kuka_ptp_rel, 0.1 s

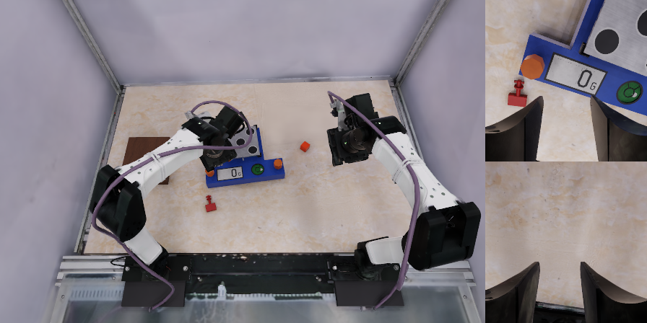R joints 12 77 69 -57 1 1, 281 -249 170, 39 7 -92, 19 -98 0, 40. L joints -38 94 78 -57 -22 -64, 299 118 143, 43 12 -89, 47 -88 11, 49. Camera -169 10 967, 49 4 -87, 0 -100 -4

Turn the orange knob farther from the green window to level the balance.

R: GRIP(39.8)
L: PTP_REL {A1 1.01, A2 -0.11, A3 0.06, A4 -0.85, A5 1.37, A6 -3.14}
L: GRIP(48.4)
